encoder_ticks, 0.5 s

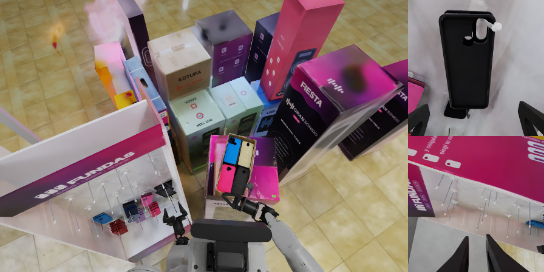R joints 17 -38 21 125 -101 -32 12, 364 -19 279, 35 93 9, 26 0 -96, 17. L joints -28 2 -7 -83 17 -40 -21, 375 261 -70, 91 40 -5, 40 -88 26, 88. Camera 71 54 1348, 49 3 -87, 6 -100 0
2242,1613,2285,3470,903,1684,2188,17,1726,2074,1969,1109,2246,1593,1813,88

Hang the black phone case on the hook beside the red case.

done
